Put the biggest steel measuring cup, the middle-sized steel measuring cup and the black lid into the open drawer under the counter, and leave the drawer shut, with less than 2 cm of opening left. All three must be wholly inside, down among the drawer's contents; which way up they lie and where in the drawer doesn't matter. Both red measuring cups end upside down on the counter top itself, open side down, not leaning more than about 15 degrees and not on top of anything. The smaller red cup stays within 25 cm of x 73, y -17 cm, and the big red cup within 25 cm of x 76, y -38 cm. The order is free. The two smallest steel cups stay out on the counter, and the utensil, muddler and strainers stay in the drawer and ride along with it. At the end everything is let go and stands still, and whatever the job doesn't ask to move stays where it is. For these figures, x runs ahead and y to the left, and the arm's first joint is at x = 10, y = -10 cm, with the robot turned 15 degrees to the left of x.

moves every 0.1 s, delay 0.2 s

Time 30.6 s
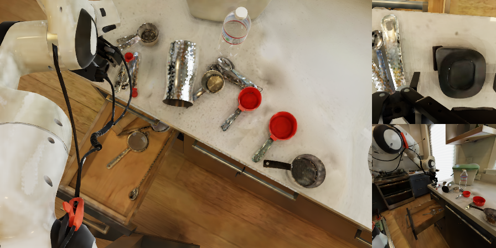C578 R441718339501600499410502543084e443613226

R497501504
R497500505
R497499505
R496498505
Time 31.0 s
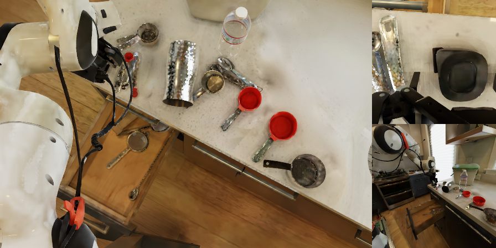C578 R441719339501600499410502543084e443613226

R496498505
R496498505
R497498504
R497498504
R498498504
R499498504
R500499503
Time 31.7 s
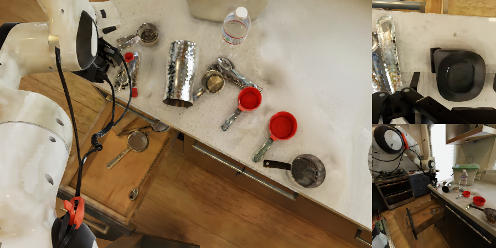C578 R440719340500600499410501543084e443613226

hold
hold
hold
hold
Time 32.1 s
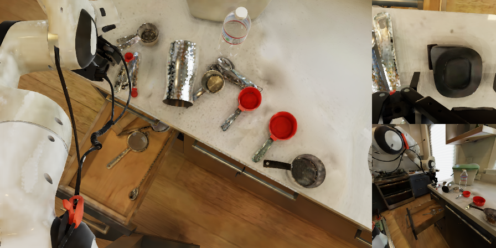C578 R440719341500600500410500543084e443613227

hold
R500499498
R500499498
R500499498
R500499498
R500499498
hold
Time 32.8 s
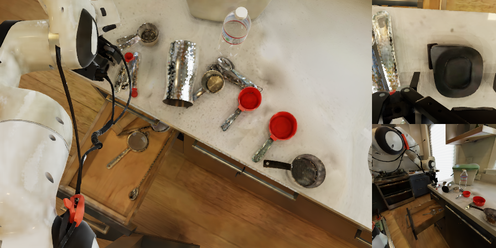C578 R440719341500600500410500544084e443614227

hold
R500500499500500500460
R500500499500500500460
R500499499500500500460
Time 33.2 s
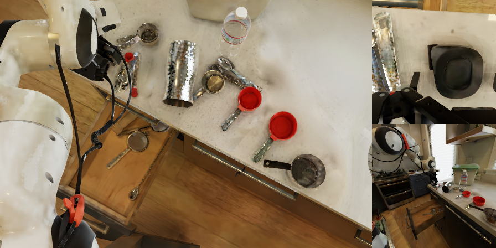C578 R440719341500600499410501544083e443614227

R500499499500500500460
R500500499500500500460
R500500499500500500460
R500500499500500500460
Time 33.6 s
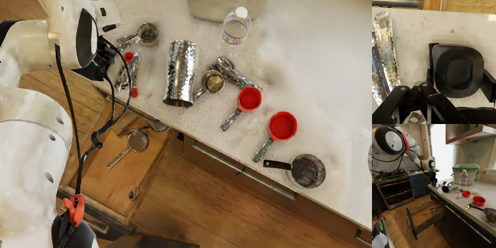C578 R440719341500600499410501544055e443614227

R500500499500500500460
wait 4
R500496499
R500492498
R500482496
R500473494
R500468492
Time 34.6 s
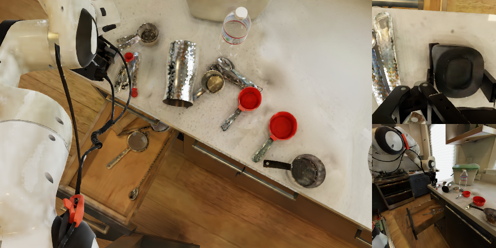C578 R440718340500600499410501544055e443613227

R500468490
R500476491
R500485492
R500494493
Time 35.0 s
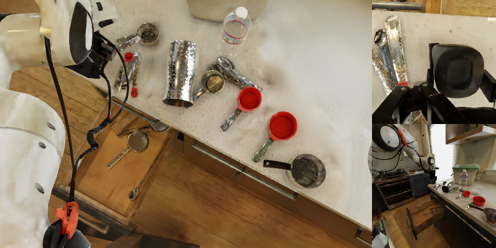C578 R440710339500600499410501544055e442610224

R500499494
R500501494
R501500495
R501499495
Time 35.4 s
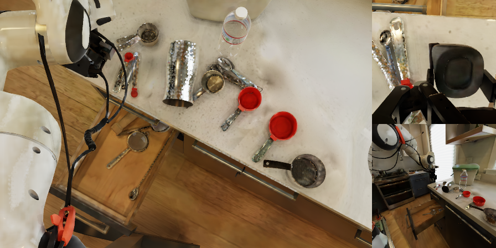C578 R440708339501600499410501544055e442609223

R501499496
R501498497
hold
hold
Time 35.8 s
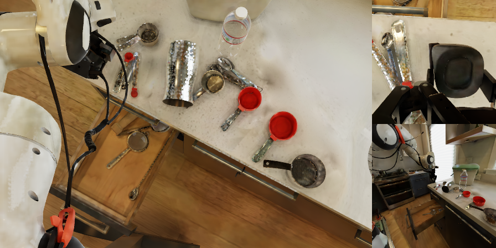C578 R440708337501600499410501544055e442609222

hold
R499501502
R499502502
R500501503
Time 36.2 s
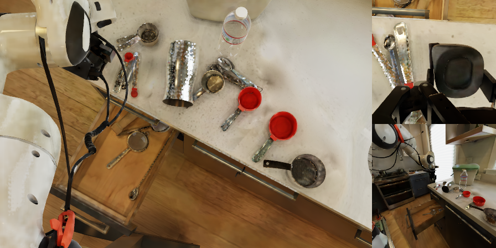C578 R440707337500600499410501544055e442608221

R500501503
R500501503
R500501503
R500501502
R500501502
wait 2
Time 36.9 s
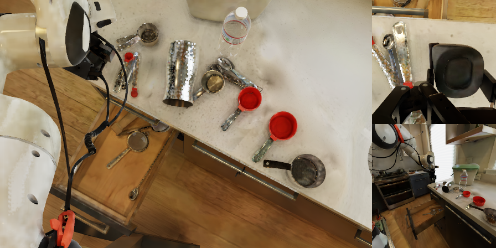C578 R440707337500600499410501543055e442608222

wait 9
R496500494
R492500488
R481500470
R471499452
R463498431
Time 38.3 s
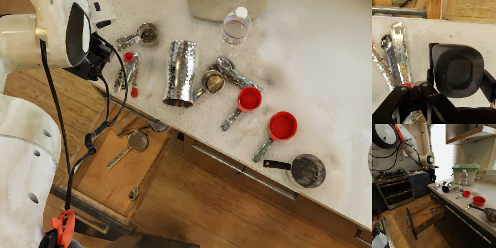C578 R439708337500600499410500543055e441607221

R460496415
R465501404
R471507398501502498490
R482516395501503498490
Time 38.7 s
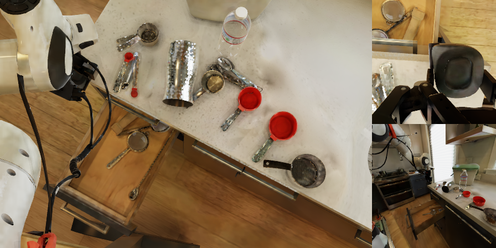C578 R428710323498600499409499541055e438601212

R489522395501503497490
R500531401501503497490
R507537408502503497490
R517547418502502498490
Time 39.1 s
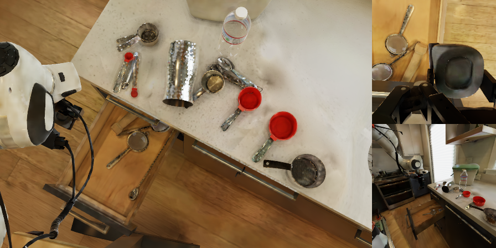C578 R420716298498600498409499541055e433592196

R525554426502502498490
R531560432
R535563437
R536566443
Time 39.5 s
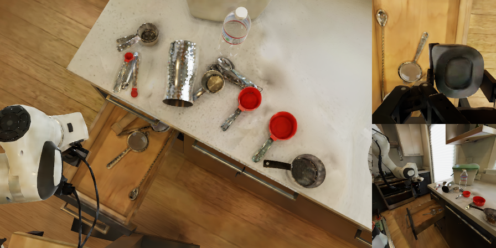C578 R424731275499600499410500543055e431589188

R534570447
R526576457
R518582466
R507585479
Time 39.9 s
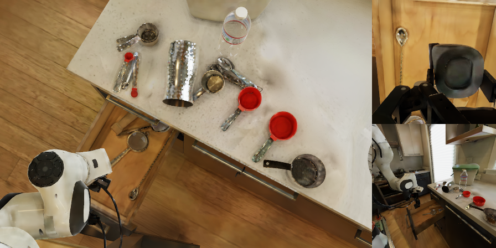C578 R435750259501600501410500543055e435592196

R500586488
R497578497
R498570502
R500556504
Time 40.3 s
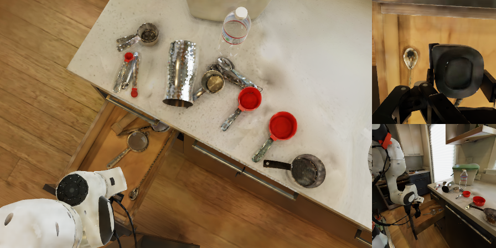C578 R438771251499600501410499543055e438604217

R501544505
R502532504
R502523504
R501516503
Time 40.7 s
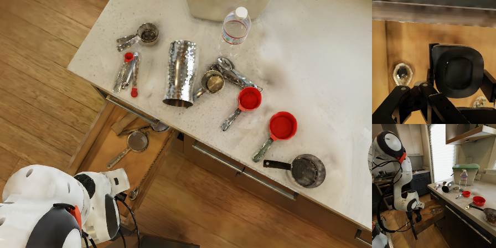C578 R437787251499600500409499542055e435619232

R501512502
R500510502
R500508501
R500506501
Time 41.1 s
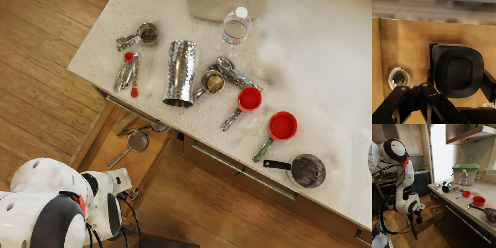C578 R438792252499600500409499542055e435624236

R501505501
R501504500
R501503500
R500502500
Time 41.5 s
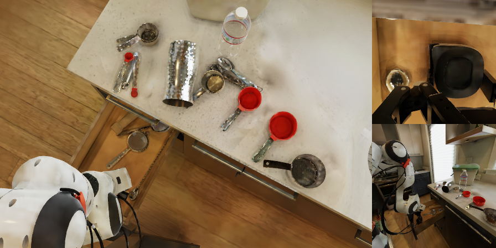C578 R438793252499600500409499542055e435626237

hold
hold
hold
hold
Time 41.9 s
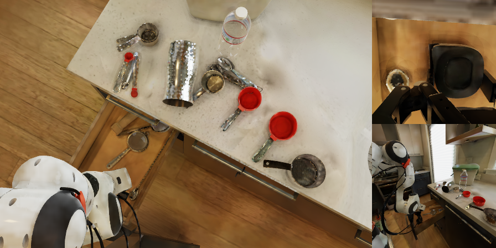C578 R438793252499600500409500542055e434626237

hold
hold
hold
hold
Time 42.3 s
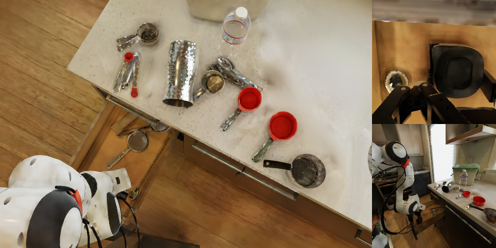C578 R437794252500600500410500543055e433626237

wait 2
R500500500500500501517
R500500500500500501517
R500500500500500501517
R500500500500500501512
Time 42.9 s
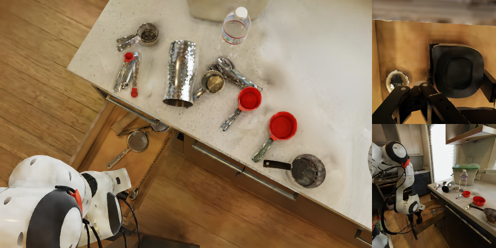C578 R438794252500600500410501543057e433627237

hold
hold
hold
R498500500
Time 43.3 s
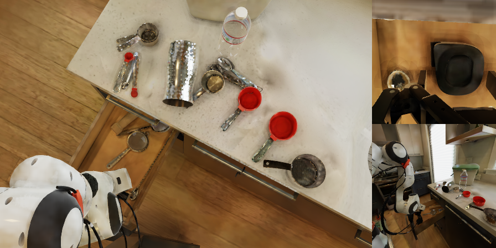C578 R438794252500600500410500544071e433627237

hold
hold
hold
hold
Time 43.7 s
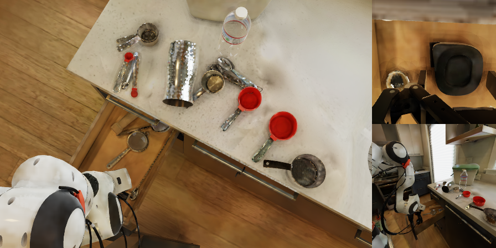C578 R438794252500600500410500544071e434626237

R500492500
R500485500
R501464500
R502443499
R506420496499499499500
R510403493498498499500
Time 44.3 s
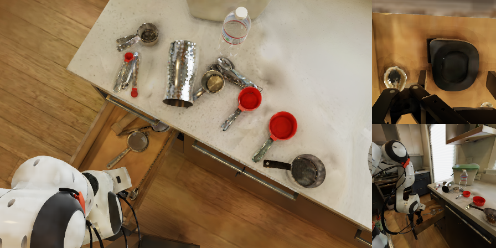C578 R437791254499600501410499544071e435623235

R517394491498497498500
R523390489498496498500
R533393490498495497500
R537399492498495497500e454447382
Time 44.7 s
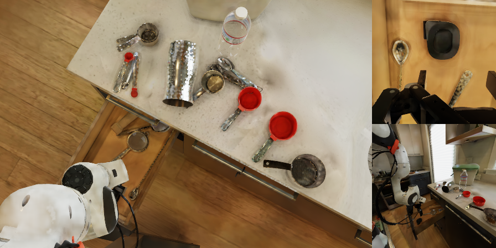C578 R438770258497600502410497543071e441605217

R539406500497494497500e446464402
R538411510498494497500
R537417520498494498500
R537423529498495500500
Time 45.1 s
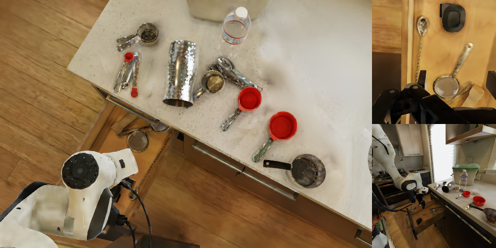C578 R450742261499600501408498539071e437590189

R536428535498496501500
R537431538498496502500
R541438541498496503500
R546444542497495503500
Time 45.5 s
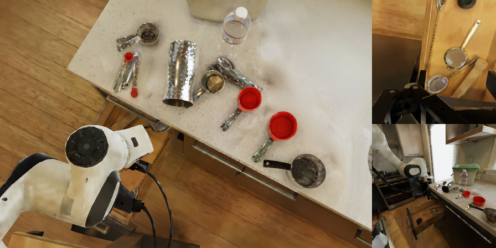C578 R463719271502600502406502535071e430587177

R553455545497495503500
R559464548497495503500
R563473551497496504500
R565477553496496504500
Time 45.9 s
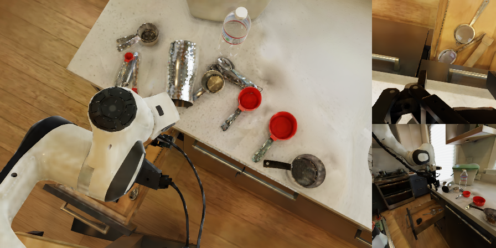C578 R478701283503600503405502532071e434587180

R565478555496496504500
R565477557496495504500
R561482555497495504500
R557488553497496504500
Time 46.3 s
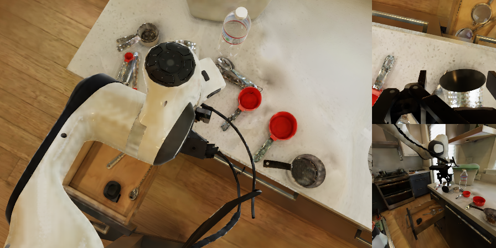C578 R499692297503600502404502529071e447591191

R546500545497497503500
R536510539497497503500
R523515531498497503500
R514516524498498503500
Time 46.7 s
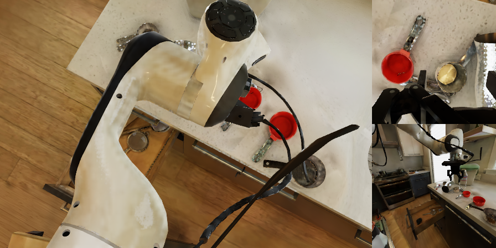C578 R517689309502600502404502527071e460600203

R506512518498498502500
R501507513497498502500
R498503510497498501500
R495501508497498501500
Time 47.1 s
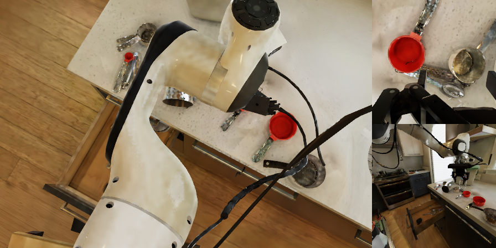C578 R525694315501600502404500527071e467607209

R493500506498497501500
R492500505498498501500
R491499504498498501500
R491498504498498501500
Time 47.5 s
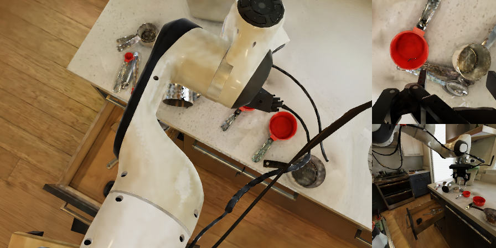C578 R526696317501600502404500527071e468609211

R491498503498498501500
R491498503497498501500
R492499503498498501500
R494499503
R497500501
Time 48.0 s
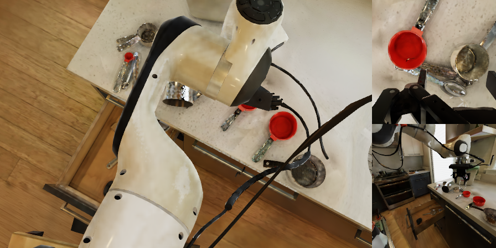C578 R525695317500600501403500526071e468609212

hold
hold
hold
hold
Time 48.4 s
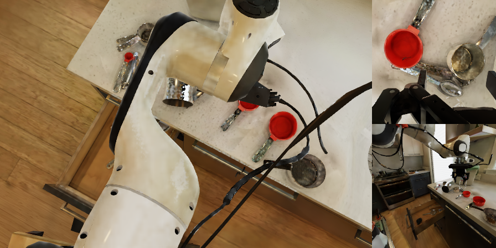C578 R524695318500600499403501524071e467610213

hold
hold
hold
hold
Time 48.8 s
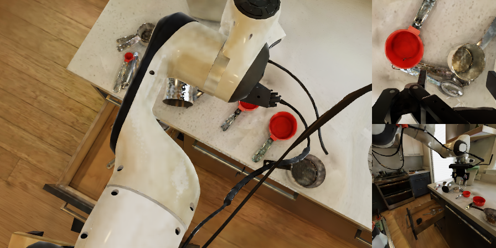C578 R524695318500600500403500525071e467610213

hold
hold
R500504499500501500460
R500509499500503500460
R499519499500505500461
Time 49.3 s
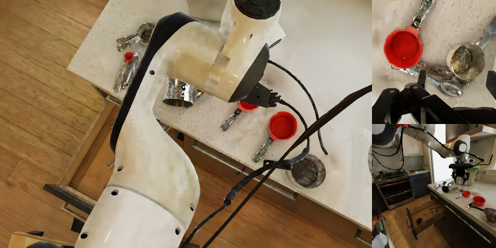C578 R524695318500600500403500525070e468610213

R499528498500508500471
R499534498500509499480
R500535500501509498489
R500531501501507498500
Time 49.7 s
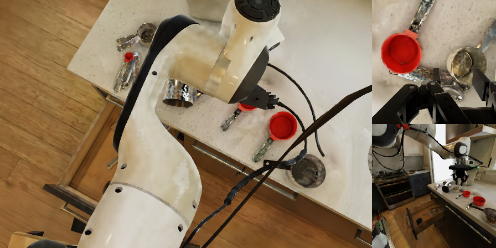C578 R524699317498600499404499527036e468611213

R500525501501505498500
R500519501501504497500
R500515502502504497500
R500511501502504497500
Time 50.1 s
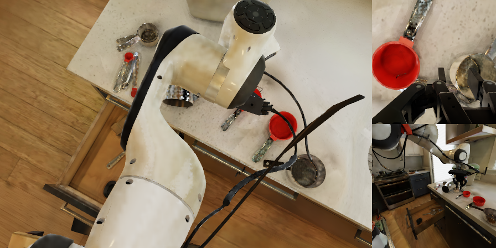C578 R524708317497600498405498530030e469613215

R500510501501504497500
R500509501501503497500
R501509501501503497500
R501508502501503497500
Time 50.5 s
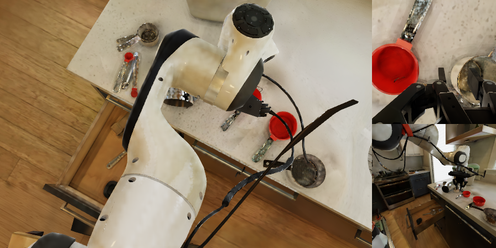C578 R524710317497600498405498531030e470613215

R501507502501503497500
R501506502501503497500
R501505502501503497500
R501504502501503497500
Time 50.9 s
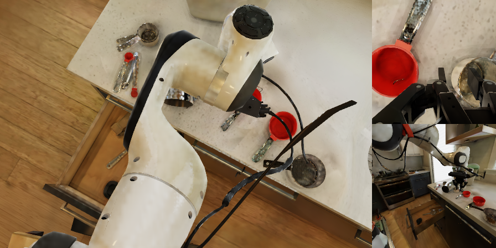C578 R524712317497600498405498531030e470613215

R500504501501502497500
R500502499
R500500498
R501498497
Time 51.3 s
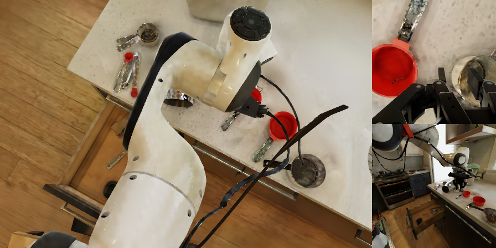C578 R524713318498600500406499533030e470614215

R501497497
R500496497
R499497498
R499498498
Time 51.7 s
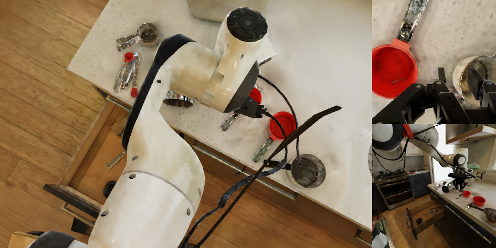C578 R524713318500600500406500533030e470613215

hold
hold
hold
hold
